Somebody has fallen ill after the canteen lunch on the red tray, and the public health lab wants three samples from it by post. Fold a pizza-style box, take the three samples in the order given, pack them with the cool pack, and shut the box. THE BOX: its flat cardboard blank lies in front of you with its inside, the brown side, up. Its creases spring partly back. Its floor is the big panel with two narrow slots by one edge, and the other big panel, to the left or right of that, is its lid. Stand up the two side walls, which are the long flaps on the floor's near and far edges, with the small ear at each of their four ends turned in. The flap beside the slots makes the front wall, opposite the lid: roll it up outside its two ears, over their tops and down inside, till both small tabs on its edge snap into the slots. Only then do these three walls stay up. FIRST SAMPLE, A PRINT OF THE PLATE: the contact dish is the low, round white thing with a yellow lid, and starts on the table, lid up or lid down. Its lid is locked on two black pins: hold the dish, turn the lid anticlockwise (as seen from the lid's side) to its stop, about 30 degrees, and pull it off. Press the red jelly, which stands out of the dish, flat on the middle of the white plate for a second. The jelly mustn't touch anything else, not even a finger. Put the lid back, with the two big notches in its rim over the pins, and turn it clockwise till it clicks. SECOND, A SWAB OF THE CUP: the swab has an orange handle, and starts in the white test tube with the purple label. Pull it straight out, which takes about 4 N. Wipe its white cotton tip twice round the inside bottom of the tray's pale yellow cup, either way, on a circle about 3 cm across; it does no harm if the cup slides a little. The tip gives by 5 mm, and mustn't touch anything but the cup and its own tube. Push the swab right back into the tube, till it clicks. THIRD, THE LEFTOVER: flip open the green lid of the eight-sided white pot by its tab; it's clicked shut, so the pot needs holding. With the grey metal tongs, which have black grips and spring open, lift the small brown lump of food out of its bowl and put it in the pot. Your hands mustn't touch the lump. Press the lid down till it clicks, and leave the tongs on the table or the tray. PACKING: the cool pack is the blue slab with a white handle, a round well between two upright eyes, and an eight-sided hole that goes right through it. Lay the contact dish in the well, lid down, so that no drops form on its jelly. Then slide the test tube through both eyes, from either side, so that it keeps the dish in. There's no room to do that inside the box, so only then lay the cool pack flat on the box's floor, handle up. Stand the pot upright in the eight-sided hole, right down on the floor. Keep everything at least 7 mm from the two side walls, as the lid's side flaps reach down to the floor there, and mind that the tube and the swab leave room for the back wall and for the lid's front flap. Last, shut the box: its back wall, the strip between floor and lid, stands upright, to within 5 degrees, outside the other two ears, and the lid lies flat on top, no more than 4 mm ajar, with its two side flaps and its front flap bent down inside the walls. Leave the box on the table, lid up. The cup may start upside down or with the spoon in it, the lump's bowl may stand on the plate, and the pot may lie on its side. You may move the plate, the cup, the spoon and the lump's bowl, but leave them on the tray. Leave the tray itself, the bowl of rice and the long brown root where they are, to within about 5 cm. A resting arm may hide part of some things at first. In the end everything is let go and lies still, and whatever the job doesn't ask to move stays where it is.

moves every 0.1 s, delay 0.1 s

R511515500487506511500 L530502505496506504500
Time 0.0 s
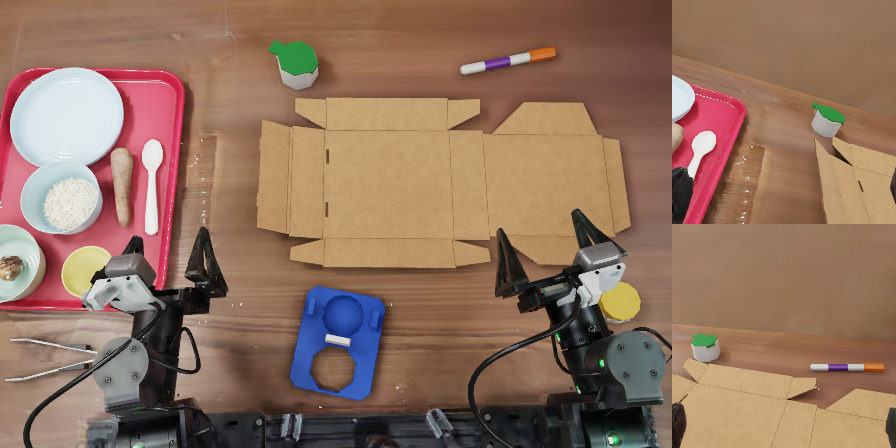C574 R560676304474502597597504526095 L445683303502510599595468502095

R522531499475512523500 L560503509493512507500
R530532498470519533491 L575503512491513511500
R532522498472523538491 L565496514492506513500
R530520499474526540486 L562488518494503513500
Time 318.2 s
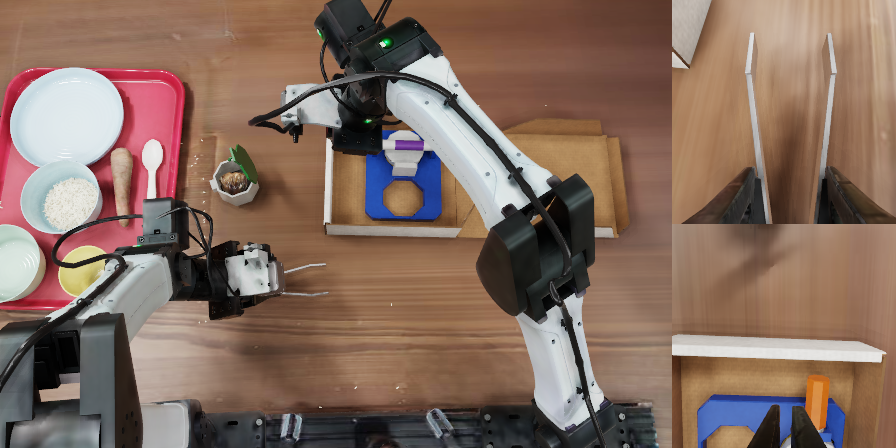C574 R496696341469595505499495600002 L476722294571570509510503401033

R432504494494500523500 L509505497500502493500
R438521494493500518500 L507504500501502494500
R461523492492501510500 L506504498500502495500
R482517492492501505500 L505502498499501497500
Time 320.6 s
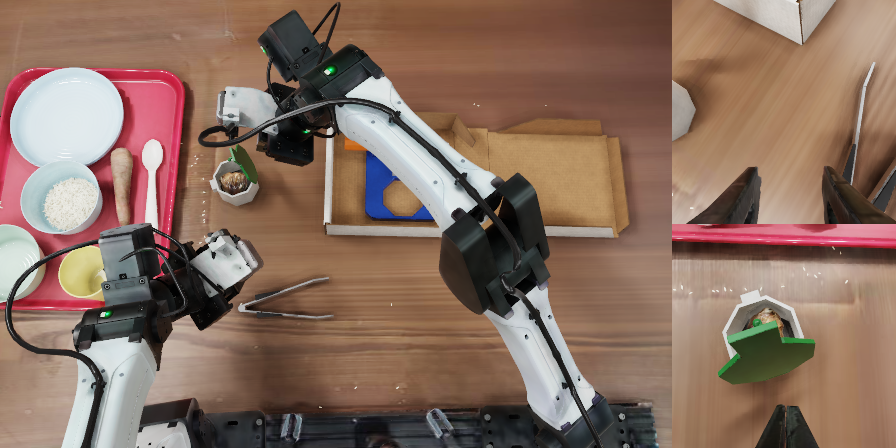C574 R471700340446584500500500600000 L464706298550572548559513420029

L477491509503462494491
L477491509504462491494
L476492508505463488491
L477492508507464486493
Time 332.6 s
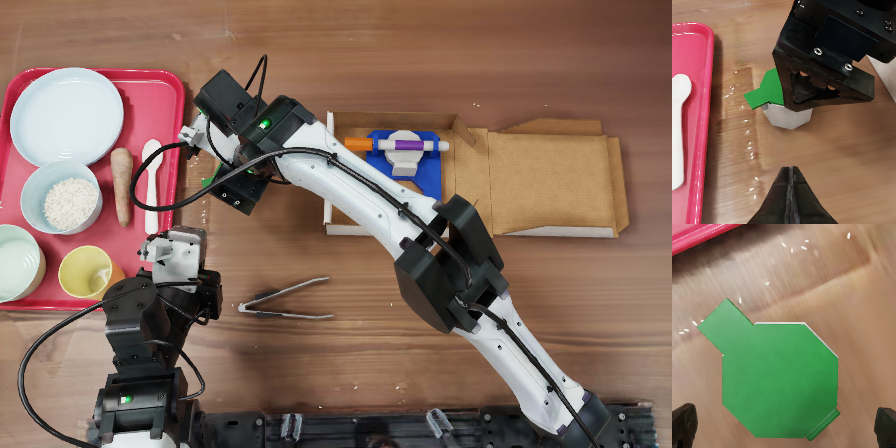C574 R462715335467593515543501590084 L453698305516550585598500482000

R490511503
R490510503
R491507502
R493504500
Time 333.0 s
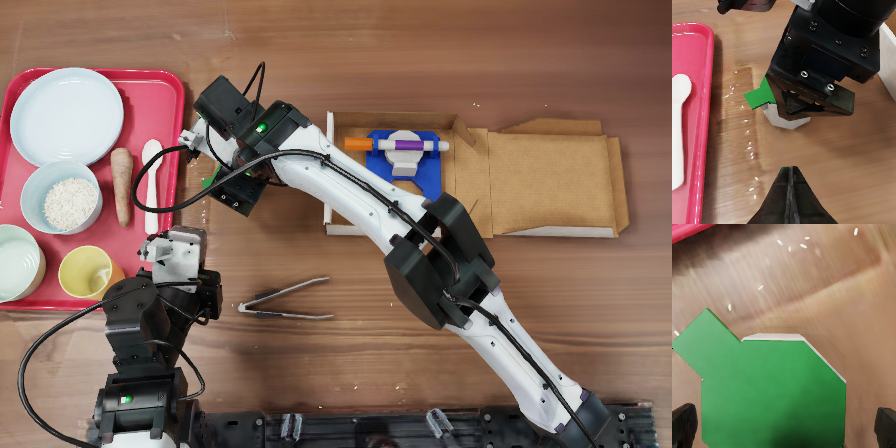C574 R460718336467593515543501590084 L453698305516550585598500482000

R494500500
R494498500
R494498500
R494498500
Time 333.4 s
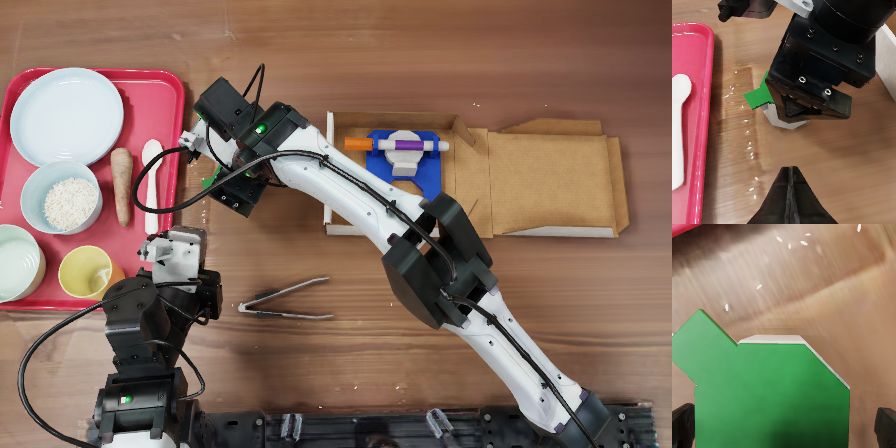C574 R460719336467593515543501590084 L453698305516550585598500482000

R495499499
R497501499
R499502499500501500469
R500501500500501500469
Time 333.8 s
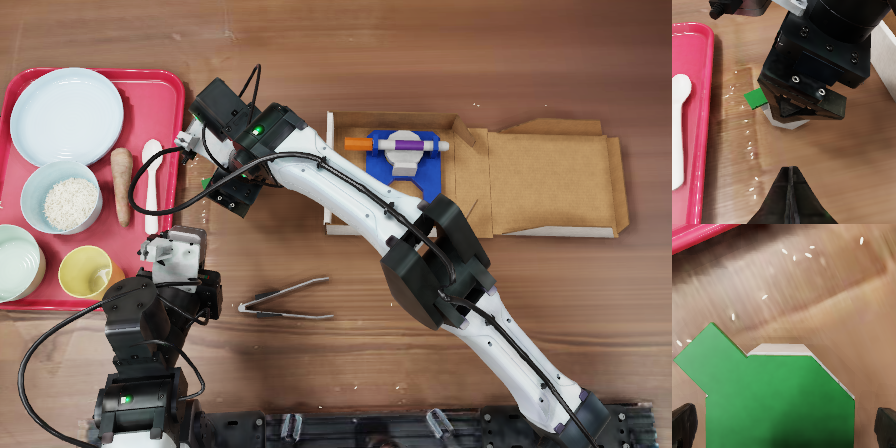C574 R459718336466593516543501590068 L453698305516550585598500482000

R501501500500500499485
R501501500500500499491
R501500500500500499491
R501500499500500499491
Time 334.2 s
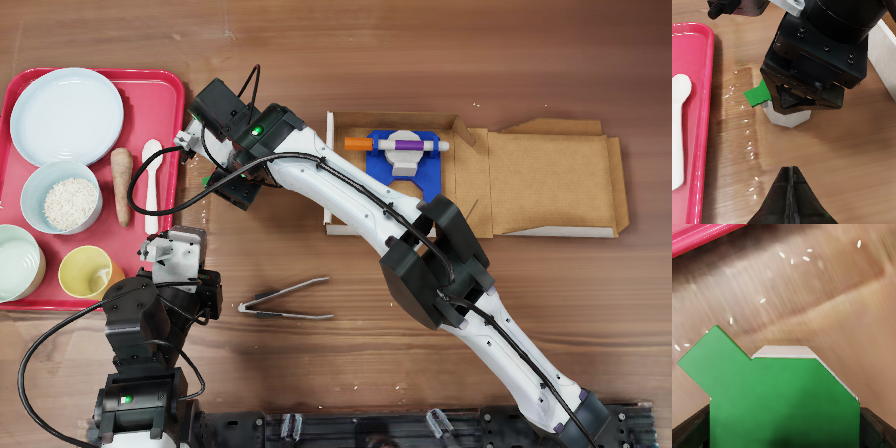C574 R458718336466593516543500590063 L453698305516550585598500482000

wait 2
R501478499
R502456499
R512446500503502504490
R522445501505504507490
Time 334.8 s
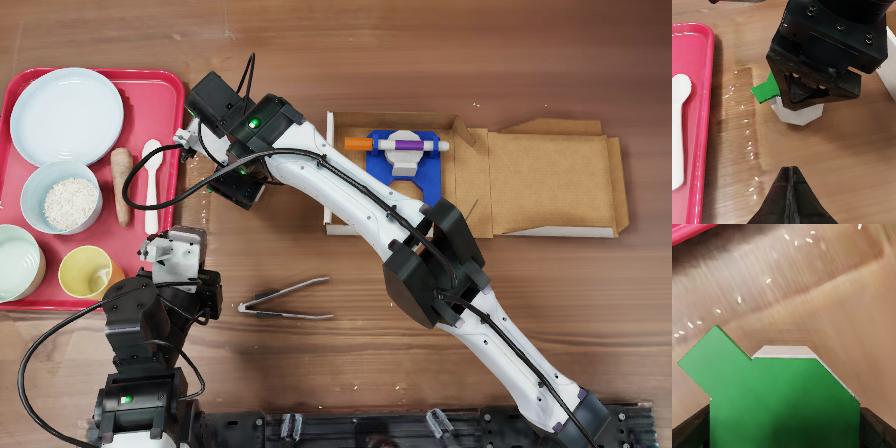C574 R460713335470594514543501590063 L453698305516550585598500482000

R540459496504506506490
R544460498505508507490
R549465501505509507490
R551473501504510506490
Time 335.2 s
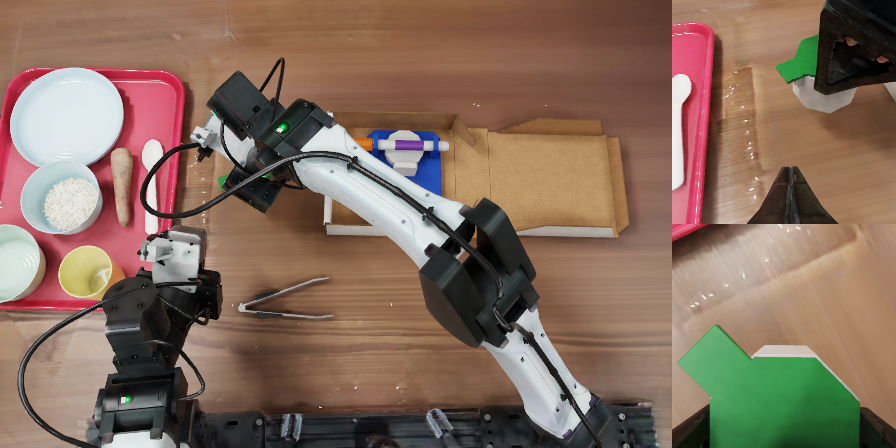C574 R469706332466592518547500589063 L453698305516550585598500482000

R550478498504509506490
R549479497504509506490
R549478496504509506490
R549477497504509506490
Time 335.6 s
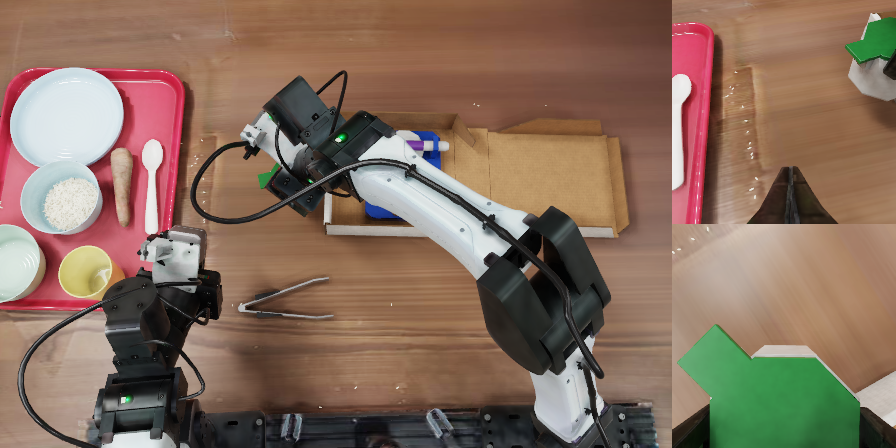C574 R484704330465591523554499584063 L453698305516550585598500482000

R548478497504508506490
R548479496505508507490
R548481495505508507490
R548482494504507506490
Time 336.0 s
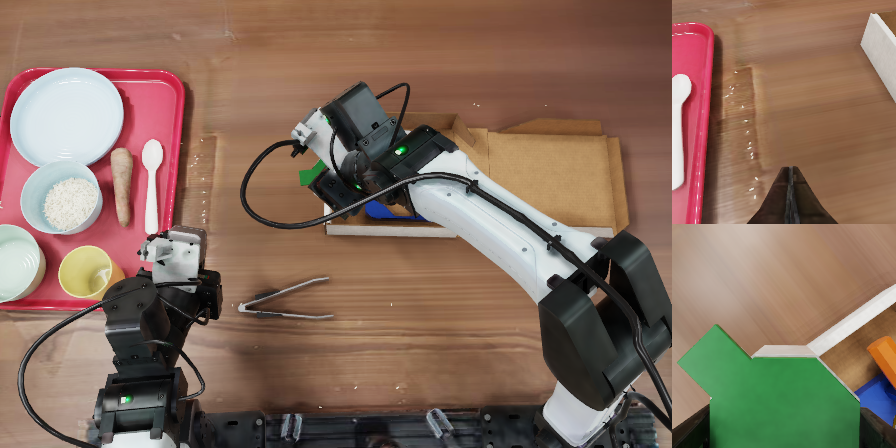C574 R499701329465589530562498578063 L453698305516550585598500482000

R546482494504507506490
R543483493504506507490
R538485492504504507490
R529487493504502506490
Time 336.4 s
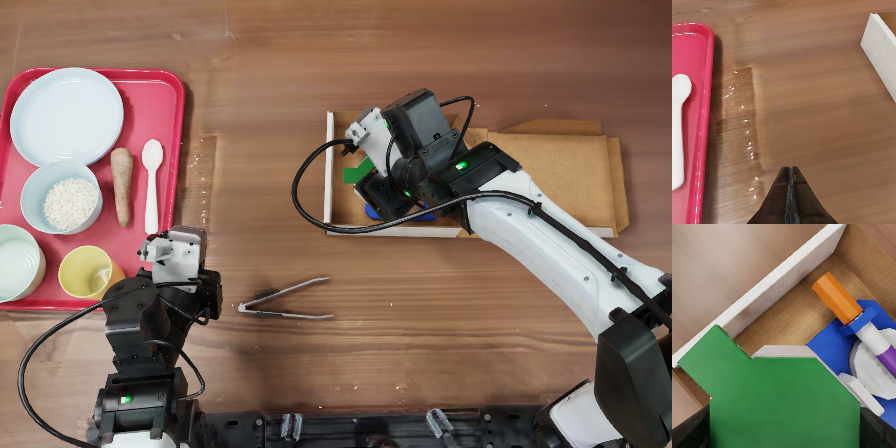C574 R515698328466587536570498572063 L453698305516550585598500482000

R521495494503501506490
R515501494503500505490
R513504494502499504490
R511503494502499504490
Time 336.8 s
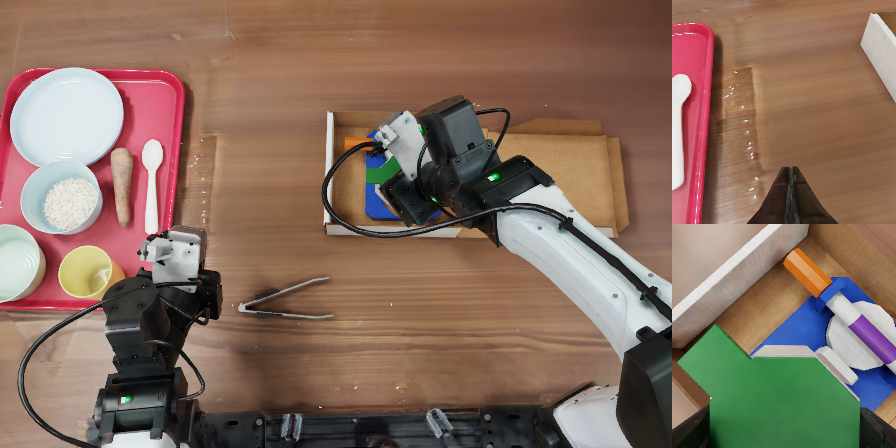C574 R521700327466586538573498569063 L453698305516550585598500482000

R510499495503499505490
R509498495503499505490
R508497495503499504490
R507497496503499504490
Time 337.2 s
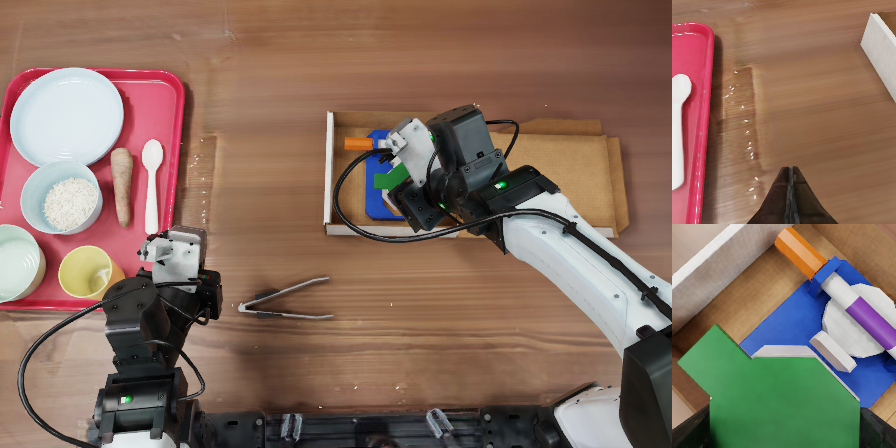C574 R524703327465585539573499568063 L453698305516550585598500482000

R507498496503499504490
R506495496503499504490
R505493496502499504490
R503491497502498504490
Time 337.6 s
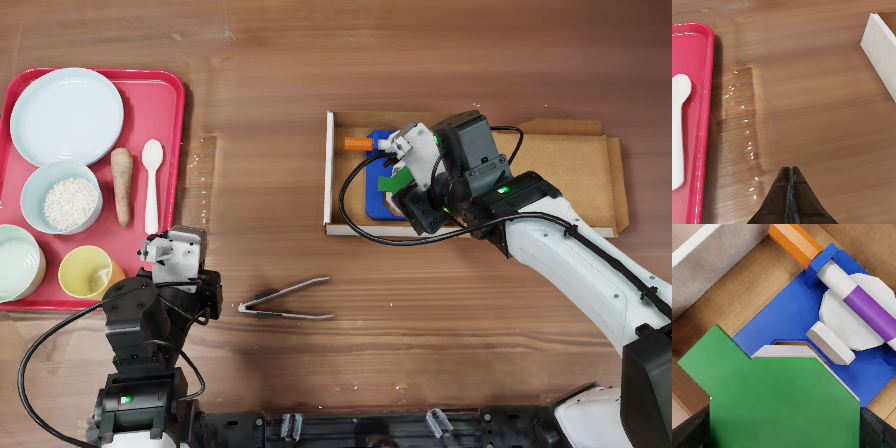C574 R525705326465585539574499567063 L453698305516550585598500482000

R503491497503498504490
R502491497503498504490
R502491497503498504490
R501492498502499503490
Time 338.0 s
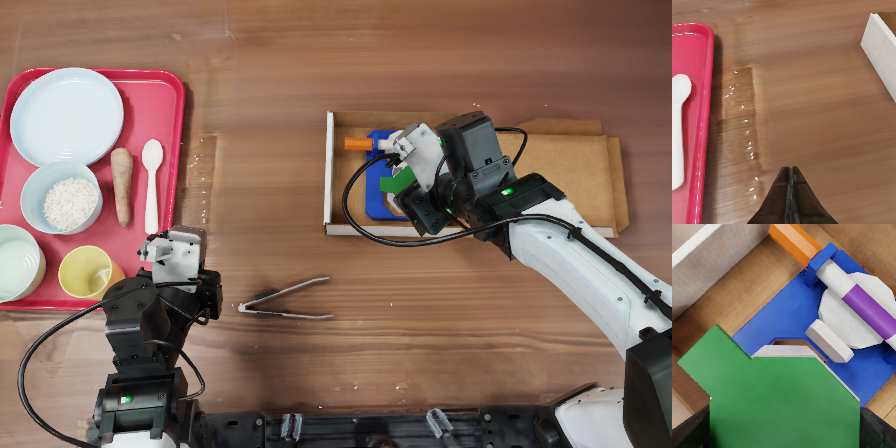C574 R526704326464584540574499568063 L453698305516550585598500482000

R500496498
hold
hold
hold
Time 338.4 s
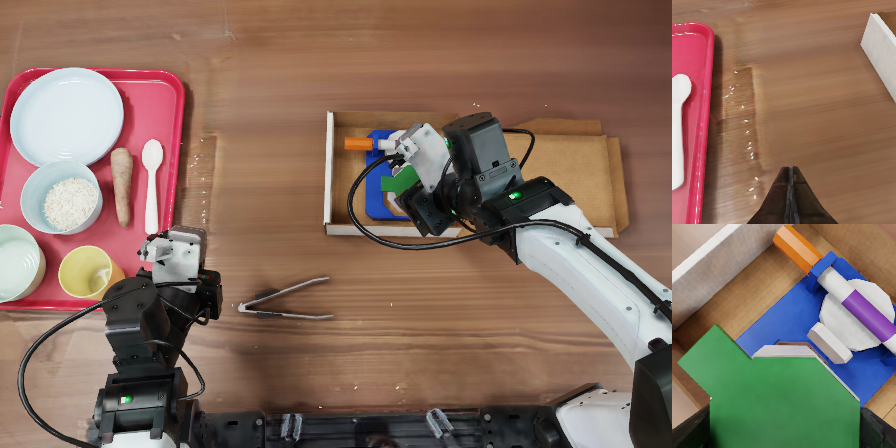C574 R526702326462583540573500569063 L453698305516550585598500482000

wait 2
R500504500
R500508500501501500490
R501514499
R501518498
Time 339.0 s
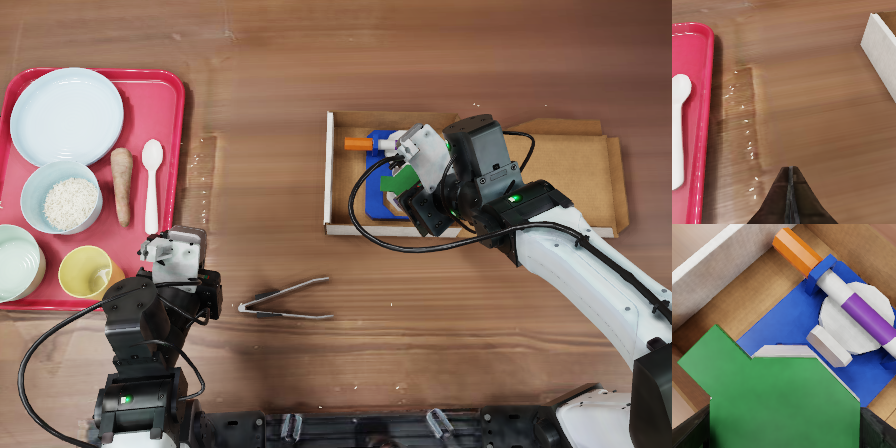C574 R526704326461582542573499569063 L453698305516550585598500482000

R501520500
R501521502
R501522502496501498490
R501522502496501498490
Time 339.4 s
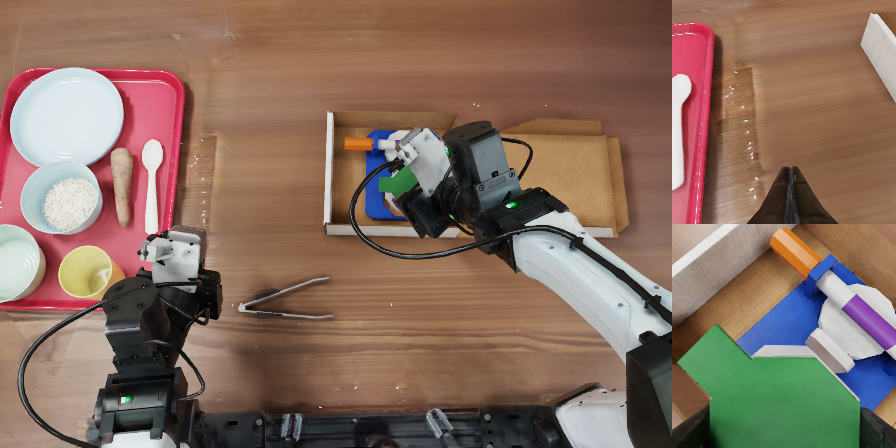C574 R526706327460581544573499568063 L453698305516550585598500482000

R500520503496501498490
R500517502496501498490
R499516503497501498490
R498514505
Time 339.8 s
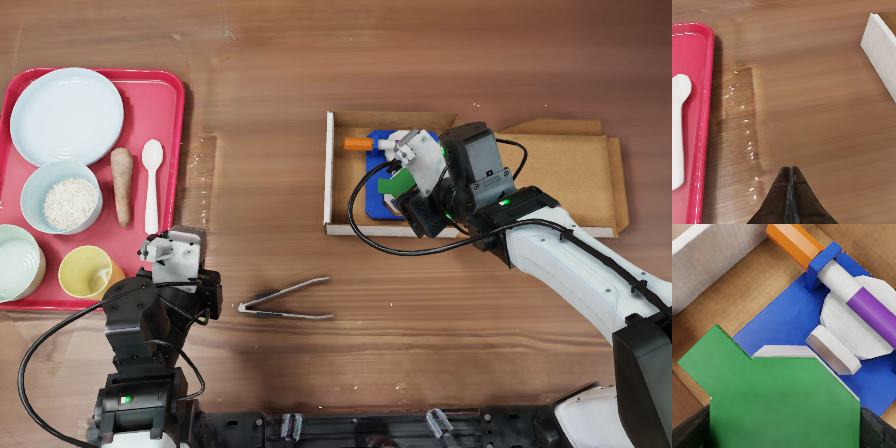C574 R525709328461581543573499568063 L453698305516550585598500482000

R498513505
R499513502497501499490
R500510502
R500508502
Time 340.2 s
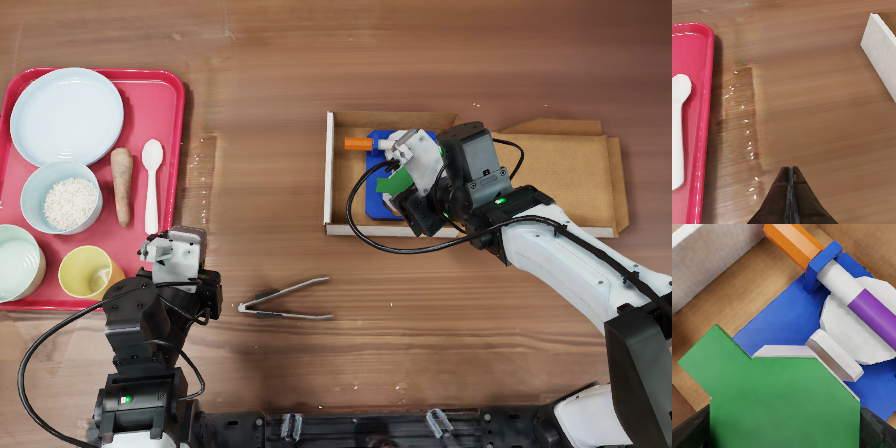C574 R525711329461581543573499568063 L453698305516550585598500482000

R500509501497501499490
R500509501497501499490
R500506501
R499501502
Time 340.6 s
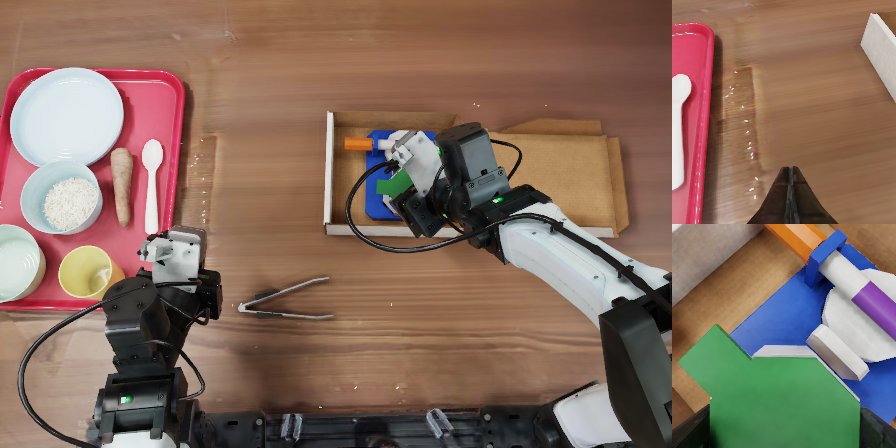C574 R525713328461582542573500568063 L453698305516550585598500482000

R499498503
R499498503
R499497503
R499498502
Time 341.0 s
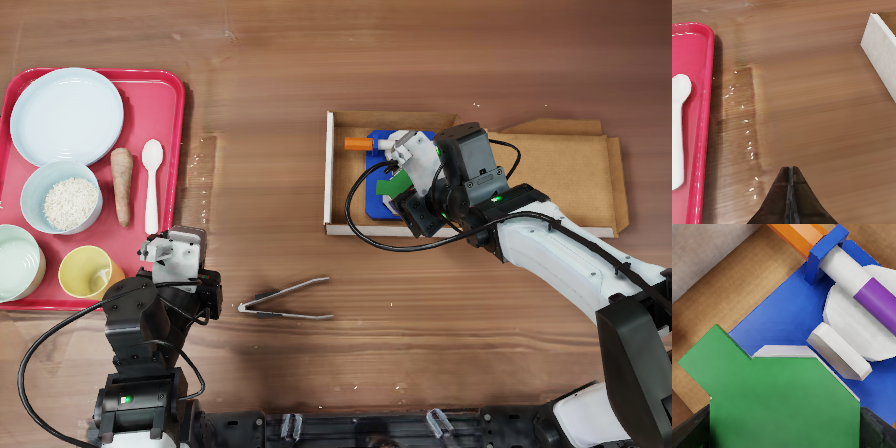C574 R525713329462583541573500568063 L453698305516550585598500482000

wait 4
R501501500
R501503499
R501505500
R501506499
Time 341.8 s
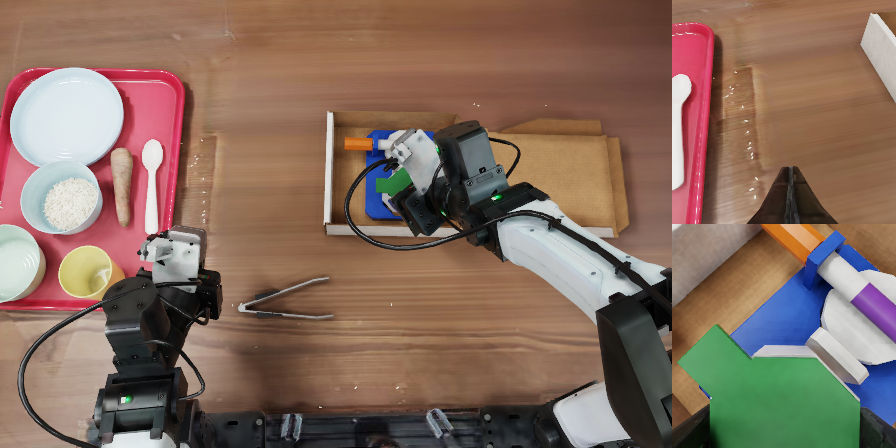C574 R525713329461582541574500568063 L453698305516550585598500482000

R501507499
R503505498
R504506495
R505506494499500498490
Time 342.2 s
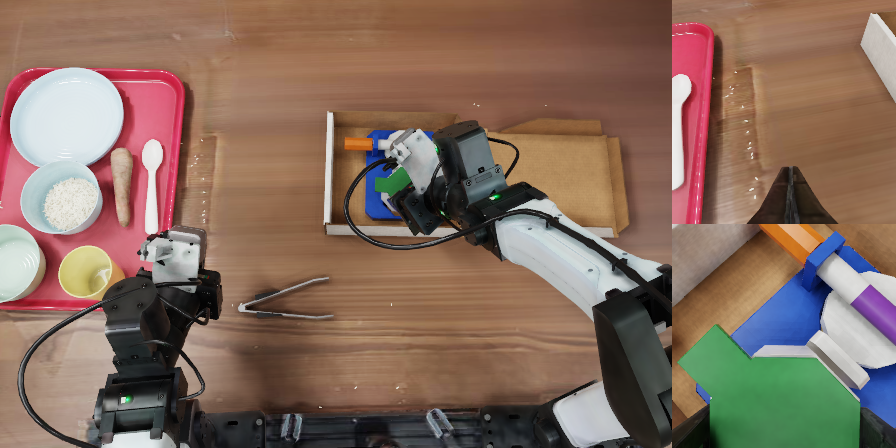C574 R525713329461582542574500568063 L453698305516550585598500482000

R506506493
R505507494496500495490
R504508495493500492490
R501506500492500491490
R499506502492500490490
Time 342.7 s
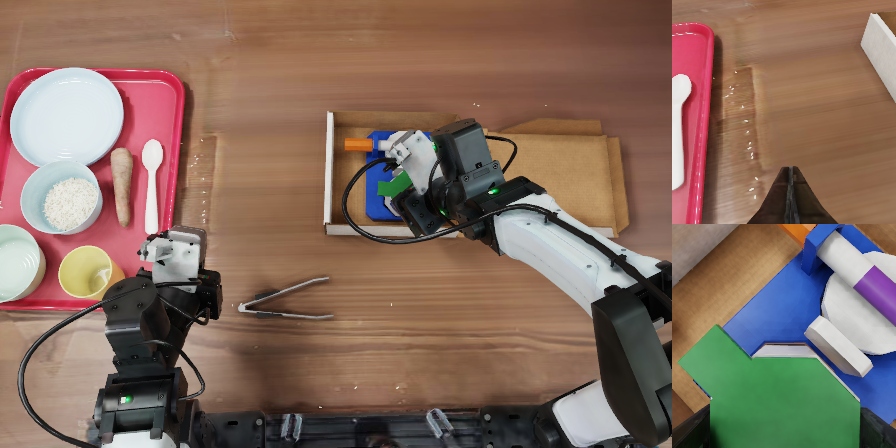C574 R526715329466587535574502567063 L453698305516550585598500482000

R499506502493500491490
R499507501495500492490
R499507501498500494490
R499507501500500496490
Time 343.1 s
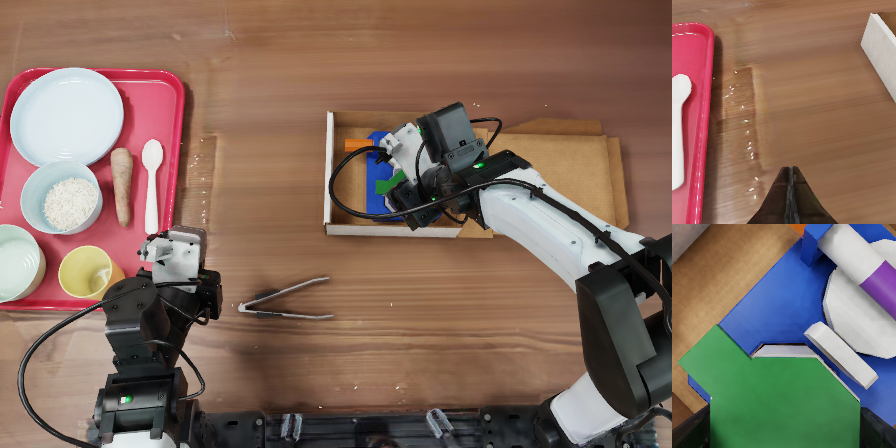C574 R525716329472592529574502567063 L453698305516550585598500482000

R500506500
R500505500
R499504500
R499504500
